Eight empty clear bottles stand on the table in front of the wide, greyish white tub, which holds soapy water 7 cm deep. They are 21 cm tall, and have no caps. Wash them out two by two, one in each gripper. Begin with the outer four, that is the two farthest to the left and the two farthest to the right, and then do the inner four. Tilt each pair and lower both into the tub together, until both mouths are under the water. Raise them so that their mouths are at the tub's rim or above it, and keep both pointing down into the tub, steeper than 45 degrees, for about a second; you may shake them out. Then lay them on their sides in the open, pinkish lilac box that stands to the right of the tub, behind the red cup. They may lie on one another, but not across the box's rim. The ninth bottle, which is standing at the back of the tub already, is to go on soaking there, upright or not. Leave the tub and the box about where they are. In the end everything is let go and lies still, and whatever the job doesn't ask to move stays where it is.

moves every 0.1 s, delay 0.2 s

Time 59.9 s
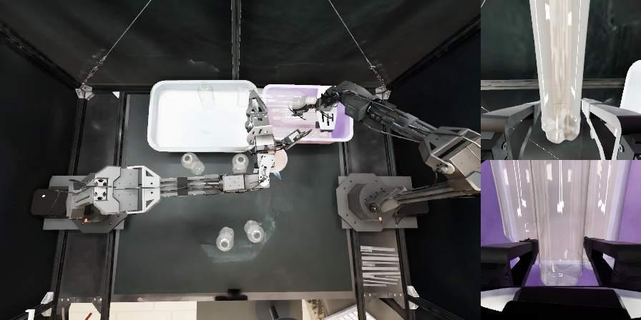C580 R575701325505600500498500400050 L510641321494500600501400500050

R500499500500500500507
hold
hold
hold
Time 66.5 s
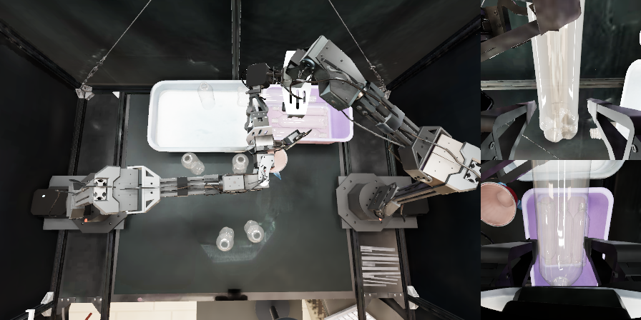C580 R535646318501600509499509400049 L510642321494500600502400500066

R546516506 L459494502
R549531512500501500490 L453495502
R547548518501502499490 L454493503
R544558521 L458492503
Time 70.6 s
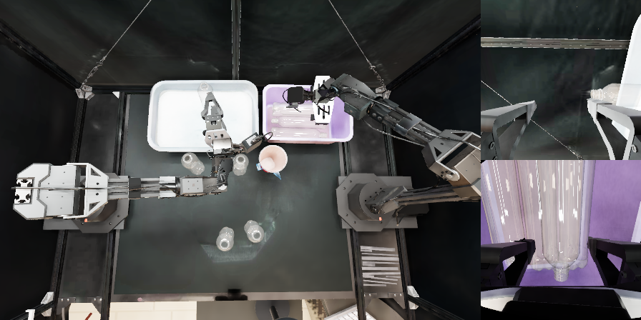C580 R568689331501599513497513401059 L484644317495502600497400502066

R458462448518495530500 L495524449495508483500
R454474440517494534500 L496527449494508479500
R454484435515493536500 L497529449494508478500
R457496433512490536500 L500530451493508476500
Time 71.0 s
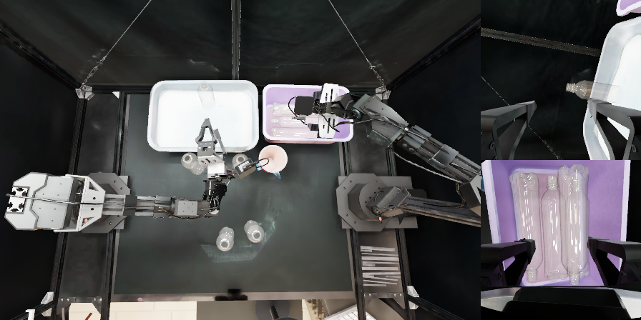C580 R557674318473591531494530405059 L483654302504506600479402507066

R459503432510487536500 L502532452492508475500
R464510432506484533500 L504536456491508474500
R467513432503481531500 L505536458490508474500
R473516433499479527500 L504536463490506473500
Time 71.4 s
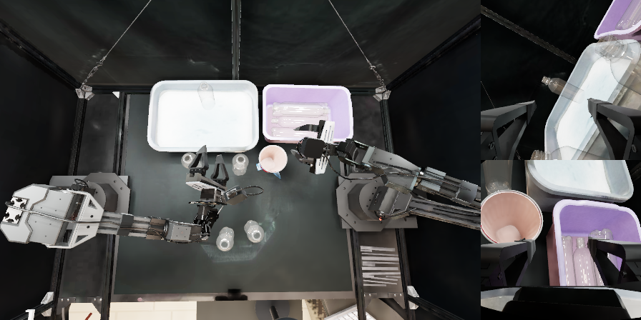C580 R542672295434566537489539409059 L483664286515511598449416518066

R477517433496477525500 L502535467490504473500
R482523433493473519500 L496535473492500473500
R486525432490472516500 L491535477492496474500
R490528437485473511500 L481536482495490475500
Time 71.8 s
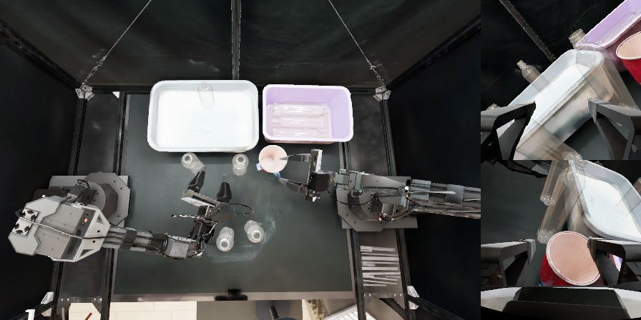C580 R533676275412542521495536407059 L485674275525515596426440529066

R493530440482474508500 L475536485498485477500
R495531448481475506500 L471534491501482481500
R496531455480475505500 L472531494502481483500
R493526466482477505500 L475526497503483486500
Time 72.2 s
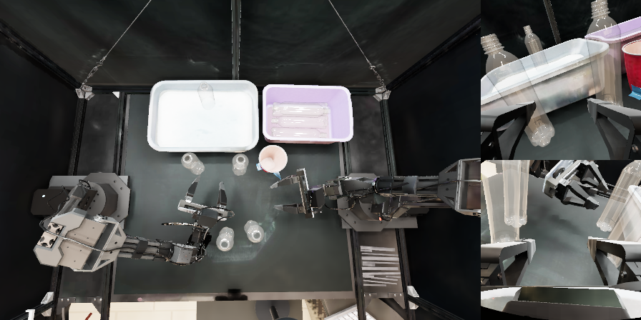C580 R528687251405527481525520405059 L479688269517513598405475520066

R494523472484478505500 L477523498504485489500
R495519478488480506500 L481518499503487492500
R496516483490483506500 L483515501503489494500
R498510489493487505500 L488510500502493497500
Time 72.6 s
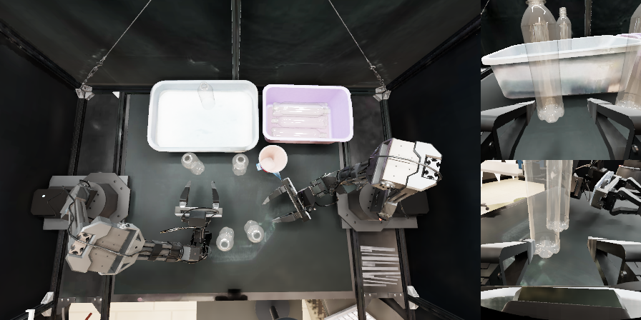C580 R526696240413515452549504413059 L470697268499508600400494499066

R500506492496491504500 L492507501501495499500
R501502496498495503500 L495503500500497501500
R501500497499498502500 L498501500
R502499498
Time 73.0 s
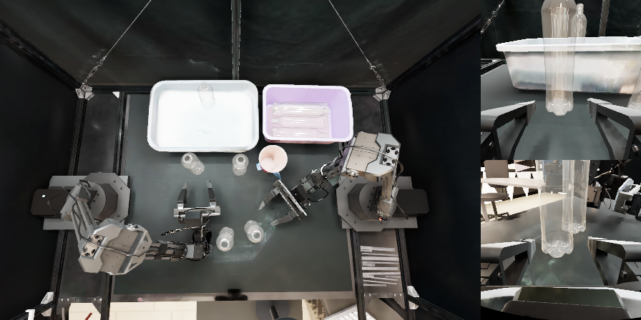C580 R525701237420507440560499420059 L467701268492506599400500492066

R502498498
R501499498
R501498498
R502499498
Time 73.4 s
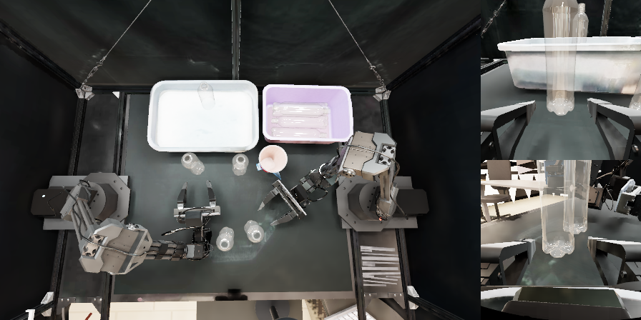C580 R524701236421506439561499421059 L467701268491506599400501491066

R502499498
R502500498
R501500498
R501500498
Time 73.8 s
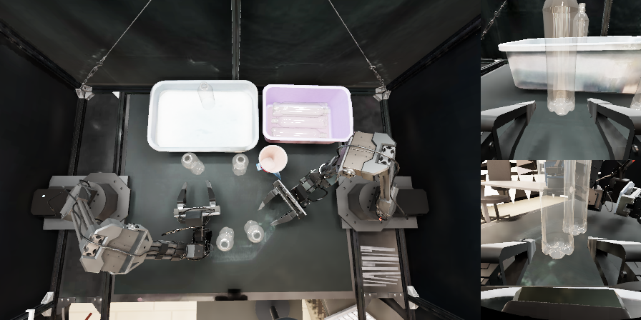C580 R524700236421505439561500421059 L467701268490506599400499490066

hold
hold
hold
hold
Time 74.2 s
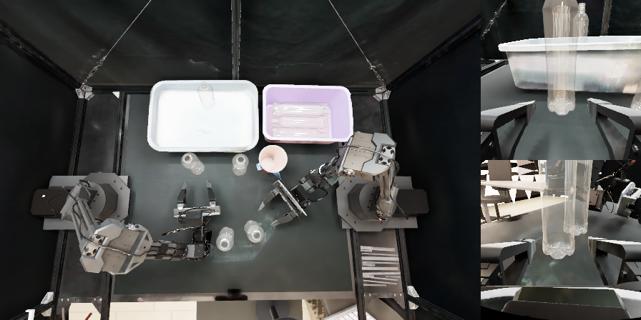C580 R525700236421505439561500421059 L466701268490506599400499490066

R498501498500499500508 L500500503
R495501497500500500508 L499501506
R489501491500500500505 L498501515
R481501487 L498501523
R476501483 L497501530
R473502483 L496500533
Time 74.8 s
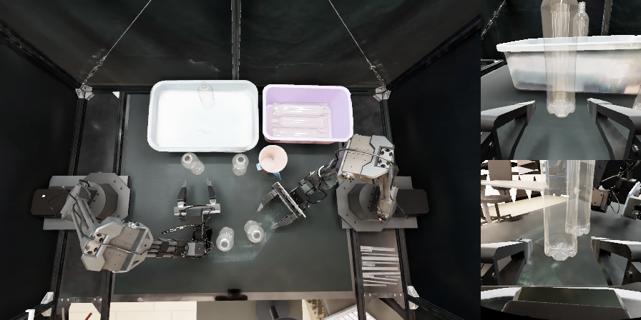C580 R523701234421506439561500421066 L466701271490506599400498490066

R474501486 L497499528
R477501488 L498498523
R482500493 L499497515
R487500496 L499496510
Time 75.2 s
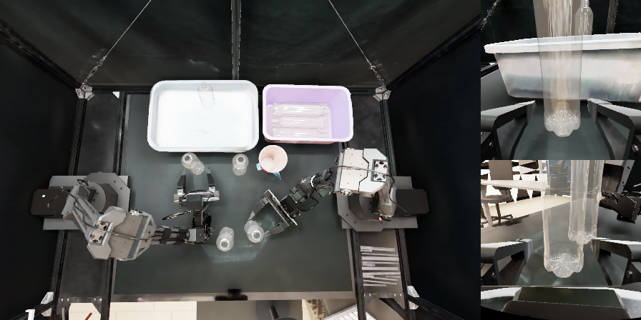C580 R516701227422506438562500421066 L465703281489505599401497489066

R491499500 L500496505
R493499502 L500496502
R494498502 L500496501
R495498502 L499496501
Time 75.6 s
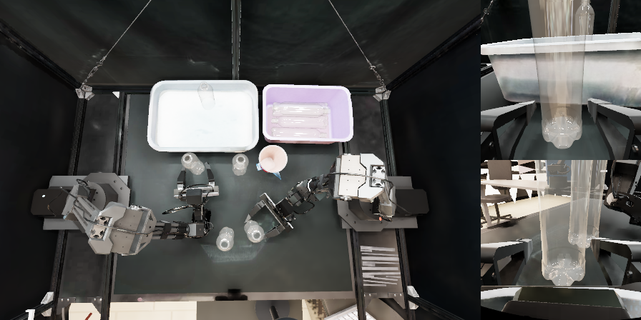C580 R513702225421506439562500421066 L465703285490505599401497490066

R495498502 L499496500
R495498502 L500496500
R497499501 L500497500
R497499501
hold
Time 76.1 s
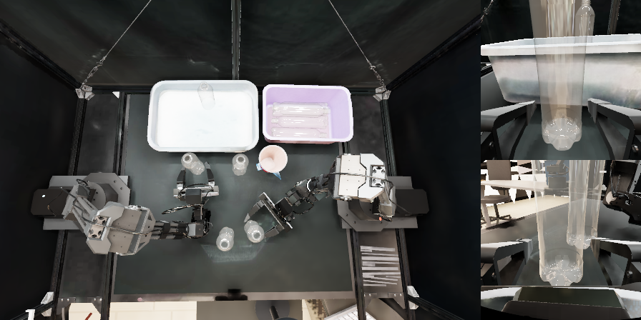C580 R512702226421506439561500421066 L465702285490506599401498490066

hold
hold
hold
R500500500500500500460 L500500500500500500460
R500499500500500500460 L500500500500500500460
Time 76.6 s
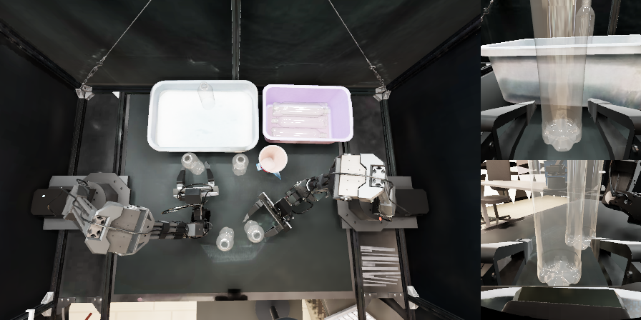C580 R512701226421506439561500421066 L465702285490506599400499490066

R500499500500500500471 L500500500500500500471
R500499500500500500475 L500500500500500500475
R500500500500500500476 L500500500500500499475
R500500500500500500476 L500500500500500500475
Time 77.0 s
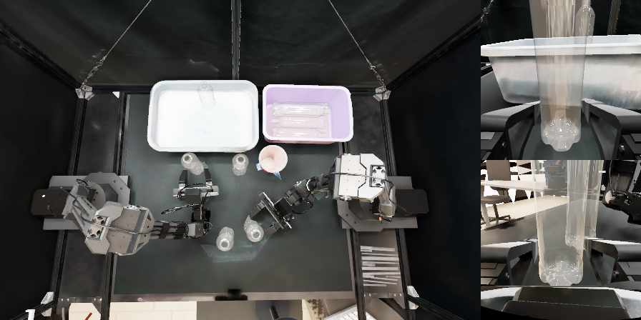C580 R512702226421506439561500421050 L465702285490506599400499490050

hold
hold
R500494500 L500493500
R500488500 L500487500
R500473501 L500473499
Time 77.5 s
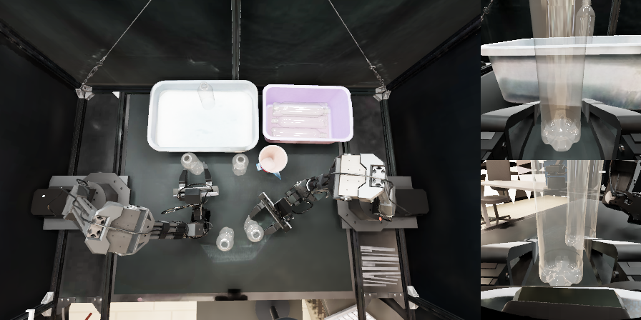C580 R512701226421506439561500421050 L465702285490506599400499490050

R501462500501500500490 L499462498500499502490
R493453512515504506490 L491462492493497513490
R485450523528508511490 L483466487487495523490
R478451535538512514490 L476470488482495533490
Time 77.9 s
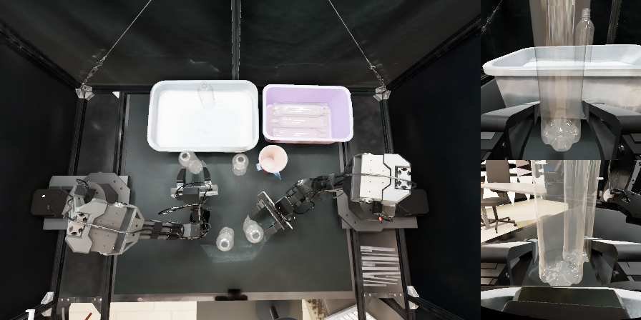C580 R511692227420506440560502420050 L464692285489508599401496489050

R475452543543514514490 L473471492480495538490
R473453548546515513490 L471472501479498540490
R472451551546515511490 L471473508478499540490
R475452553547514507490 L472474517478502539490
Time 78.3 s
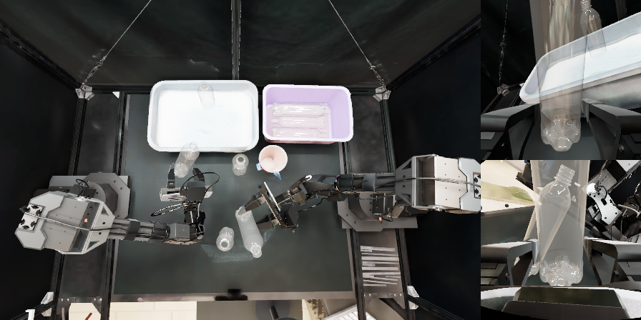C580 R505677235414516452550541424050 L457683281479520596409459489050

R477451553547514505490 L473475523478504538490
R480453557547514500490 L477477530478508535490
R483455558545515495490 L481479536478512533490
R488461565542517488490 L485482541479516532490
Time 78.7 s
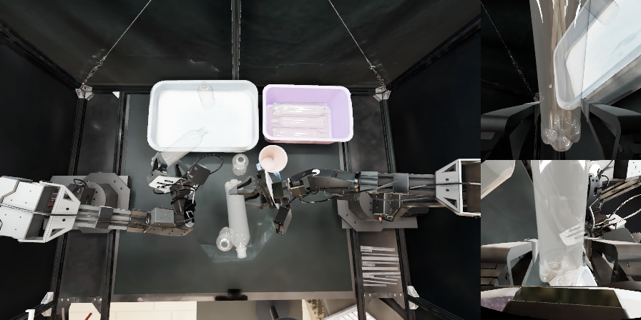C580 R497662252406527480533584456050 L447673286468533589442419510050

R492466569538519484490 L489483545480518530490
R499476575532521478490 L493485547482521529490
R503484578526523475490 L496486548483523528490
R508495581519526472490 L499487550484525527490
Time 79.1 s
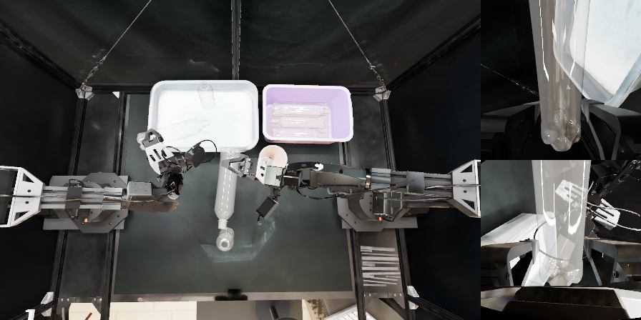C580 R493650274410540515540592499050 L440665299467545583486411542050

R512500583516527470490 L500488551485526526490
R516504583515528468490 L502489552487527525490
R519506581514527467490 L505490552489529524490
R523507579513527467490 L508491551491531522490
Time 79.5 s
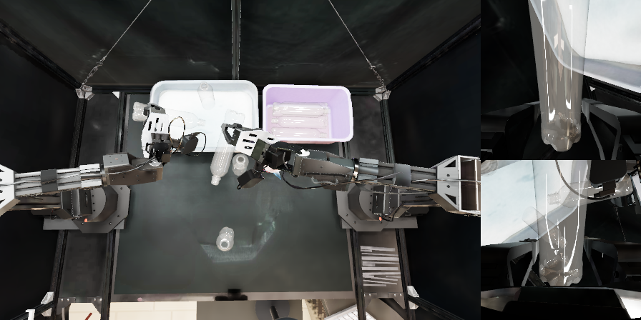C580 R496648303440559555573568507050 L437660318475554581539429559050

R525510576512528467490 L510492551492532521490
R525514568512527471490 L510498547494531518490
R524519560511525475490 L510503544495529516490
R517526543509518482490 L511518533497522511490
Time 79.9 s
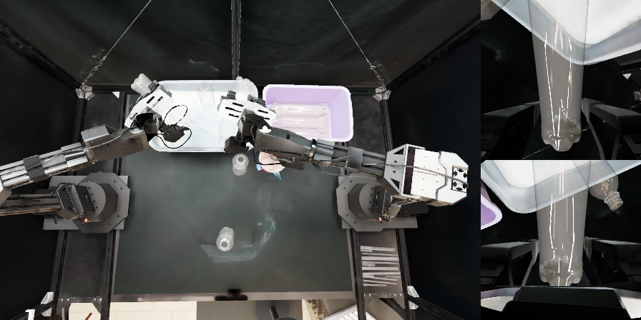C580 R502652325481564574592538491050 L436658333487558580576454546050

R512531529507512489490 L510530525499516507490
R505532515504506495490 L509540513499509504490
R502530508502502499490 L507544505499504502490
R503524505 L505536502
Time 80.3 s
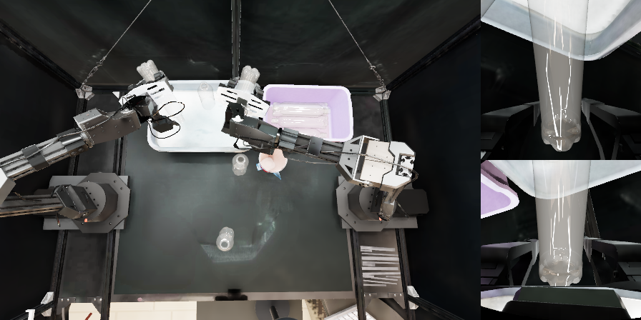C580 R508663341514557581594517471050 L437662345500560580592468524050

R503517504 L504527502
R503502504502501498490 L505511501500501502490
R503492504502501498490 L505500499
R502473503503501498490 L507480496503500503490
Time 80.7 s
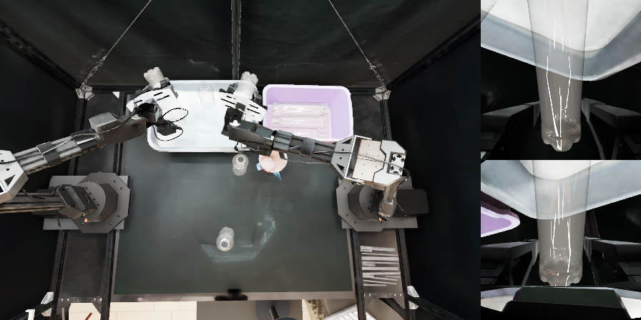C580 R508672342515556581594517470050 L438672346502560580593470521050

R500459502504500498490 L510462494506501504490
R498444500505500499490 L514446492509501503490
R497436498505500500490 L515439492510501503490
R498437497505500501490 L513446493509501503490
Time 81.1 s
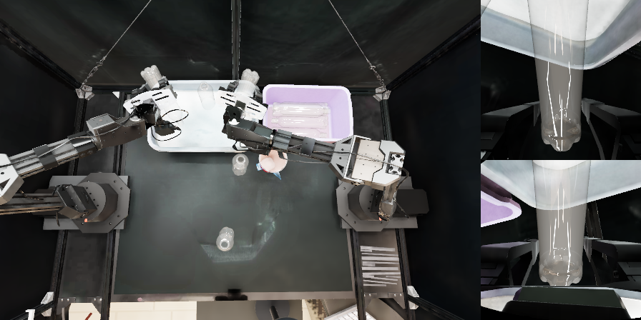C580 R509668342519555582594513470050 L438665344498557582595474520050

R499444498505500501490 L512454494507501503490
R501457499504500502490 L511467497505500501490
R502465500504500502490 L510477498504500500490
R502474500503500502490 L509487500
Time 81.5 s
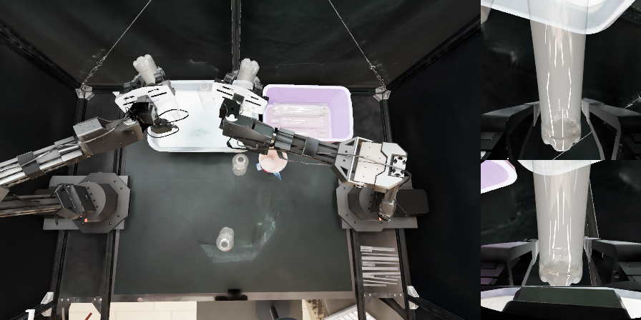C580 R507654341519552583595512471050 L440650341496549587596478518050

R502480501 L509492501
R502482501 L509495502
R502483501 L509495502
R502484501 L509496502
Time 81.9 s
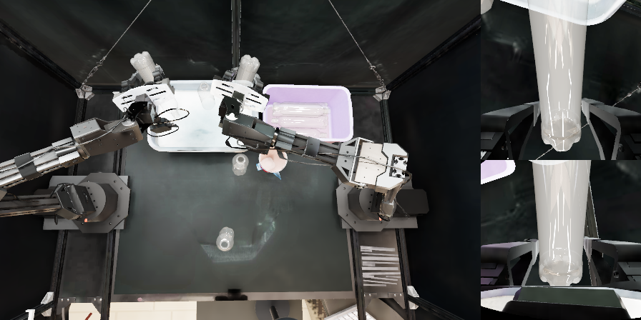C580 R507650341519551584595513471050 L440645341494547588596478518050

R502483501 L509496502
R502486501 L507498501
R502491500 L505500501
R500496500 L504502500
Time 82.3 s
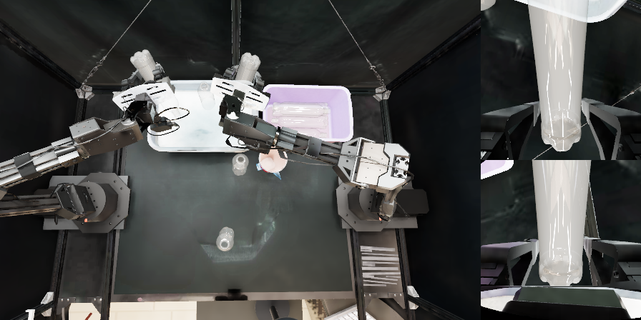C580 R507648341519550584595514471050 L441644341495546589596477518050

L502502501
L501502500
hold
hold
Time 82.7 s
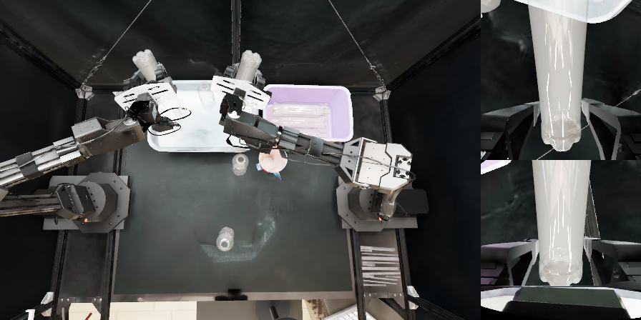C580 R508645341518550585595515471050 L442644341495546589596477517050

hold
R505504499497502501490 L502500499500500499490
R511506499494503502490 L505500498500499498490
R526514496487507504490 L513499494501497494490
R540522496481510506490 L519498490502495491490
R558531493474516509490 L528496486504493487490
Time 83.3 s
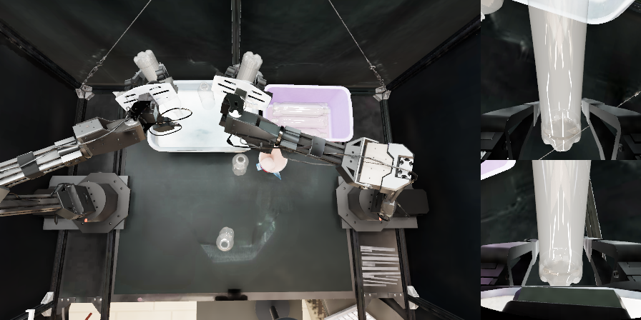C580 R509646340518554582594515469050 L443644341496546589595476517050

R568537489469520511490 L534496484505492484490
R572540483466525514490 L541495481507491480490
R571541479466529515490 L545494480509490478490
R569540474467533515490 L547494481510489475490
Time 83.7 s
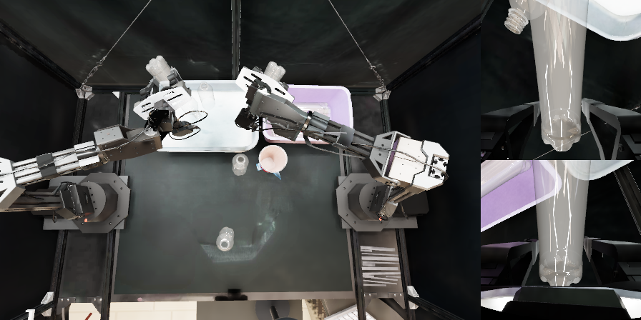C580 R524652337522574563587514453050 L452644337495543590590462523050

R566540471468536514490 L548494483512489474490
R563539467470538512490 L547494484513489472490
R561539466470540510490 L547494484514490472490
R554539466471540508490 L547493485515492471490
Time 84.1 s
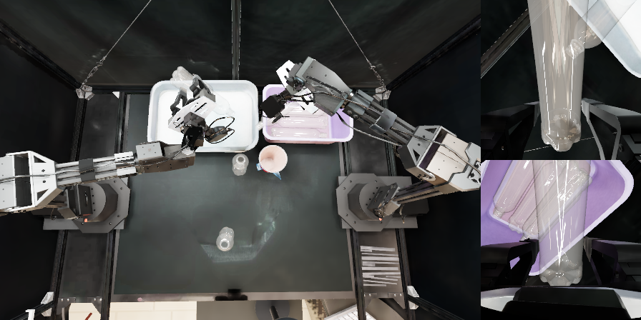C580 R548663330522595523561505421050 L468643331495534594571435527050

R549539467472539506490 L546493486515493470490
R537541471477531503490 L543492487514495471490
R527542475481525502490 L539492488514497473490
R514539481487515501490 L532491489512498477490
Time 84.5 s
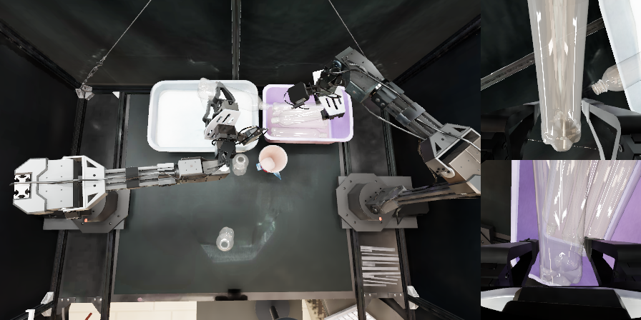C580 R568674321512598484519482403050 L486643326493520598542412521050

R507536487491508500490 L527491490511499479490
R502536490494504500490 L521490492509499482490
R501538491495502499490 L517490494507500485490
R502533492495502499490 L510490496505500489490
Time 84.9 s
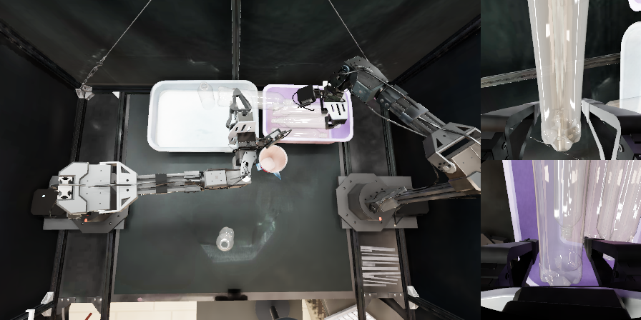C580 R575685316505595471500470404050 L500644322494506600514401507050

R502528492495502499490 L506490497504500491490
R502520492495502499490 L502490497503500494490
R502516492495501499490 L500490498502500495490
R501513492495501499490 L498490499501499496490
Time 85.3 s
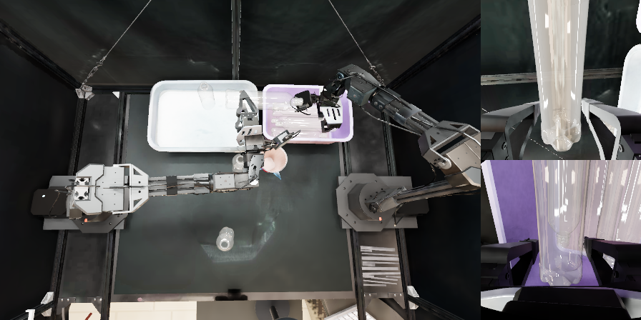C580 R575691315505596471500471404050 L504644321495502600505400502050

R501512492495502499490 L498490499501500496490
R501512492494501499490 L498490499501500496490
R502512493494501499490 L498491499501500497490
R501508495496501500490 L498491499
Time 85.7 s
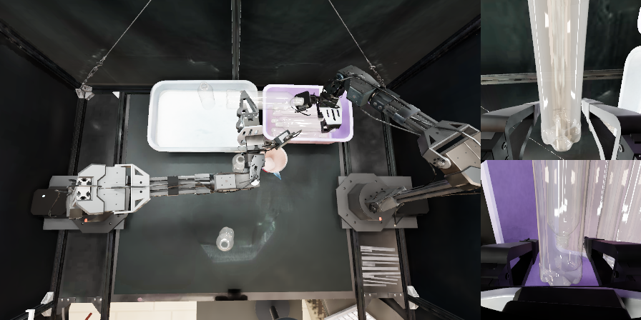C580 R575692315505595470500470404050 L504644321495501600504400501050

R502505496 L498491499
R501503498 L498492499
L498493499
L498495500
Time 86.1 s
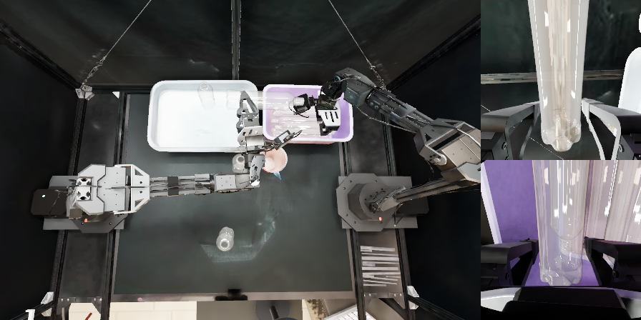C580 R575695313505594467499467406050 L504643321495501600503400501050

L499497499
L499498500
hold
hold
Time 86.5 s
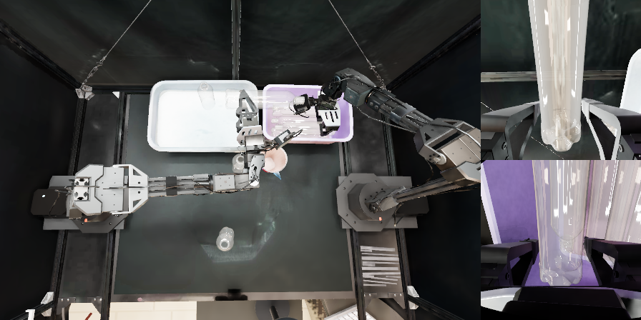C580 R575695313505594466499466406050 L504642321495500600502400501050

hold
hold
R500500500500500500514
R500500500500500500510
R500500500500500500507
